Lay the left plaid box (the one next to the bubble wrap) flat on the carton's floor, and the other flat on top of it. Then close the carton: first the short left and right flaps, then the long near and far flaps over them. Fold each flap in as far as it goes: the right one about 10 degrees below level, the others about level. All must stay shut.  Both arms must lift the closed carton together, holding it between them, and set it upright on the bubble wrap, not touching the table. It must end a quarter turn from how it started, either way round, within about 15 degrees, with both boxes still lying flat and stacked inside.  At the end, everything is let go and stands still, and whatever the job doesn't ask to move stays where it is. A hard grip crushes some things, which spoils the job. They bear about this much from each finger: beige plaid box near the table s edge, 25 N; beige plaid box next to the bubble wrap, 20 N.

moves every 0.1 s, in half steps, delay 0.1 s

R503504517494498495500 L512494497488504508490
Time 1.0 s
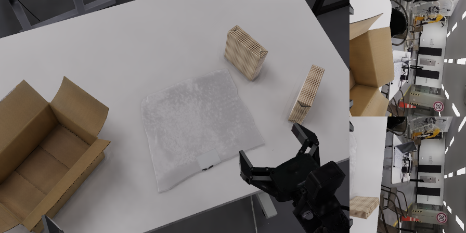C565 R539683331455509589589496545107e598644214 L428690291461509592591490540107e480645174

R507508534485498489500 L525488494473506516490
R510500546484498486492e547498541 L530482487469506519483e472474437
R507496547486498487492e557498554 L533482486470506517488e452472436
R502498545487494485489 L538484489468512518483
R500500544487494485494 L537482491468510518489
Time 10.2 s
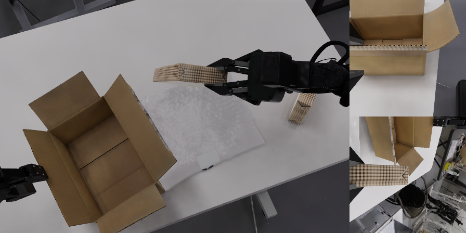C565 R515671351414544527505456590022e618628274 L434691308556573538436568464040e411614225

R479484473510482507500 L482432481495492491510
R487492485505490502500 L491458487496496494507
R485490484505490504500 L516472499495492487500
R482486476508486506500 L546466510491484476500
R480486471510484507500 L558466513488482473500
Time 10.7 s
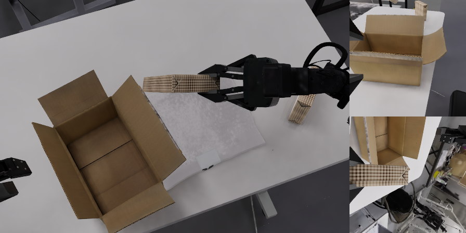C565 R511668345409538518497450586022e617628274 L436678307562568540449573455050e408612220

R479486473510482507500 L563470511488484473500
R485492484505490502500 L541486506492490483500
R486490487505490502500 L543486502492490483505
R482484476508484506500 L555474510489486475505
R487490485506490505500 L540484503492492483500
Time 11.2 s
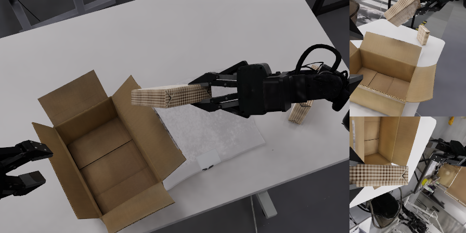C565 R506665339406533509488443582022e615629275 L449670311570557543472577443054e409615217

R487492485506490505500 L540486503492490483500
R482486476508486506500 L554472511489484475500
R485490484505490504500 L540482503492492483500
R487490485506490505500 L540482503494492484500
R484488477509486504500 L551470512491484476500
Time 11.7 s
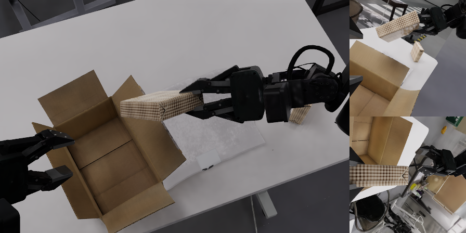C565 R503663334404528502483438577022e612629277 L459665313574549547490577437054e410617213

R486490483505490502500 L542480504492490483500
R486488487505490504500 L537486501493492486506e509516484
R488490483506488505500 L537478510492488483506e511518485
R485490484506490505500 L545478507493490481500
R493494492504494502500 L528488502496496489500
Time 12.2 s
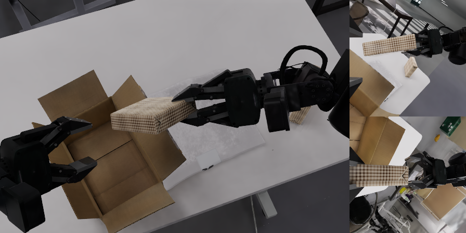C565 R500661330403525494478434572022e610630278 L469659315575540552508572431060e411620210

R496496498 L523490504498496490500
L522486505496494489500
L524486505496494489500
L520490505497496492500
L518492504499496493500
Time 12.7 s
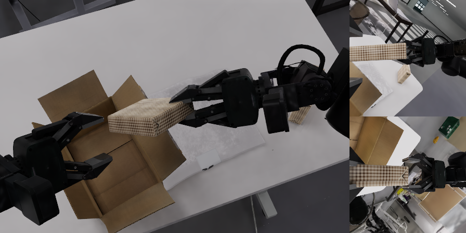C565 R499660329404525493477433571022e609630279 L474657316576536554517569430060e412621209

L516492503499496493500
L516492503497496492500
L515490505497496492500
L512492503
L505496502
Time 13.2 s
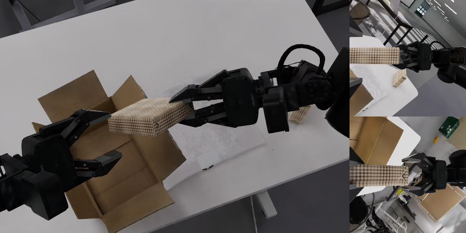C565 R499660329404525493477433571022e609630279 L477655317576533555522567429060e413623209

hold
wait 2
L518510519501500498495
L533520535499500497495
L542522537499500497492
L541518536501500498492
